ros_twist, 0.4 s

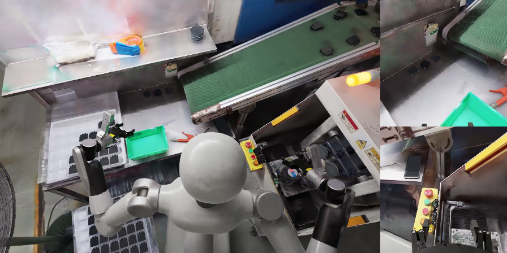R 252 -433 243, 76 29 -58, 37 -93 2, 69. L 375 415 242, 74 -36 -57, -44 -90 -1, 69. Camera -117 42 1224, 47 3 -88, 5 -100 -1

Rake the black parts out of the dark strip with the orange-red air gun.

right_twist: {linear: {x: 0.000, y: 0.000, z: 0.000}, angular: {x: 0.00, y: 0.00, z: 0.00}}
right_gripper: {position: 0.069}
left_twist: {linear: {x: 0.080, y: -0.149, z: -0.061}, angular: {x: -0.10, y: 0.00, z: -0.45}}
left_gripper: {position: 0.069}
